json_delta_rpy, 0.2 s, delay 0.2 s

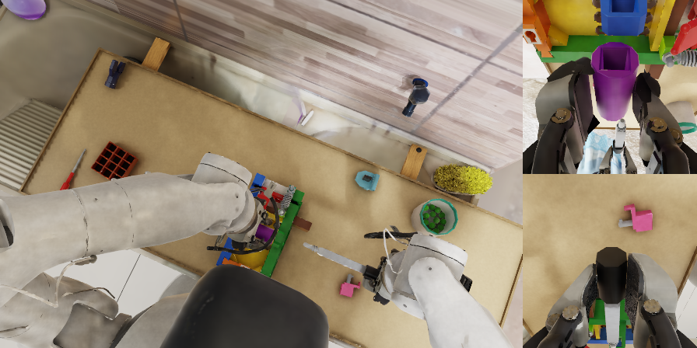R 276 -203 158, 0 0 -100, -100 -1 0, 21. L 263 40 159, -1 -26 -96, 100 2 -1, 28. Camera 189 1 1060, 19 8 -98, 40 -91 0

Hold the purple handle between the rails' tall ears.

{"right": {"grip": 0.00}, "left": {"position": {"x": 0.6, "y": 0.5, "z": 0.0}, "grip": 0.00}}
